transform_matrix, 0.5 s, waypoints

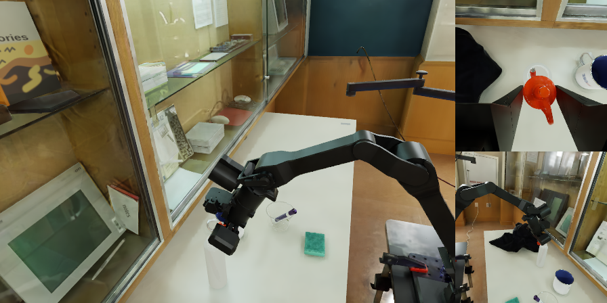R 532 5 193, 50 1 -87, 1 -100 -1, 39. Camera 306 507 738, 32 -81 -49, -94 -33 -6
matrix: 0.869 0.009 0.495 0.532 0.004 -1.000 0.011 0.005 0.495 -0.007 -0.869 0.193; gripper: 0.039

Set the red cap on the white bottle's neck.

matrix: 0.868 0.010 0.497 0.549 0.003 -1.000 0.014 0.004 0.497 -0.011 -0.868 0.192; gripper: 0.034
